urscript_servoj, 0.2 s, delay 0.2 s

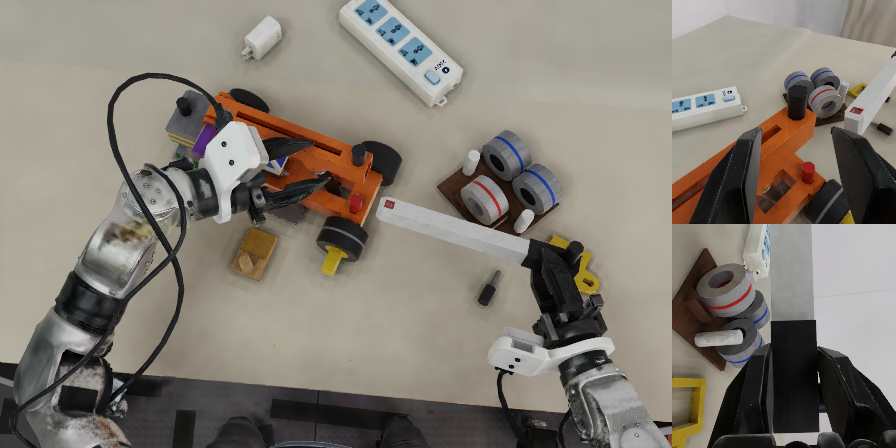R joints -1 -74 22 -18 -16 -1 -11, 321 -191 119, 91 38 -17, 21 -7 97, 23. L joints -43 49 -17 4 -46 32 -41, 372 66 175, 50 -82 -26, -86 -52 -1, 40. Camera 60 -6 935, 32 5 -95, 15 -99 0
servoj([-0.0215, -1.2909, 0.3850, -0.3084, -0.2720, -0.0168, -0.1975]) # right
rq_move(183) # right
servoj([-0.7587, 0.8564, -0.3038, 0.0627, -0.8051, 0.5600, -0.7117]) # left
rq_move(132) # left

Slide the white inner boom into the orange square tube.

servoj([-0.1295, -1.0811, 0.5007, -0.3238, -0.5668, 0.2583, -0.2820]) # right
rq_move(234) # right
servoj([-0.7679, 0.8507, -0.3062, 0.0574, -0.8125, 0.5653, -0.7111]) # left
rq_move(135) # left
